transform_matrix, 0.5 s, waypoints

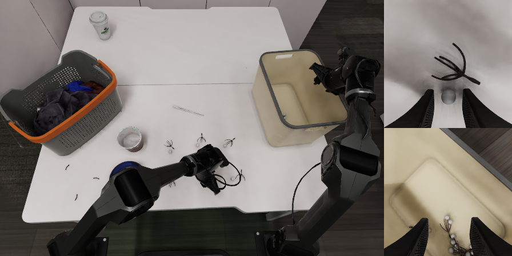R 494 -500 256, 46 -18 -87, -64 -75 -18, 39. L 236 -78 17, -1 3 -100, -85 -53 0, 28. Camera -2 -2 866, 48 -5 -88, -3 -100 3
right matrix: 0.617 -0.640 0.458 0.494 -0.642 -0.746 -0.178 -0.500 0.456 -0.184 -0.871 0.256; gripper: 0.039
left matrix: 0.527 -0.850 -0.014 0.236 -0.849 -0.527 0.027 -0.078 -0.030 -0.002 -1.000 0.017; gripper: 0.028

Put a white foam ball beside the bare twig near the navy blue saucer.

right matrix: 0.617 -0.640 0.458 0.494 -0.641 -0.746 -0.179 -0.500 0.456 -0.183 -0.871 0.256; gripper: 0.040
left matrix: 0.624 -0.781 -0.018 0.239 -0.781 -0.625 0.020 0.005 -0.027 0.002 -1.000 0.058
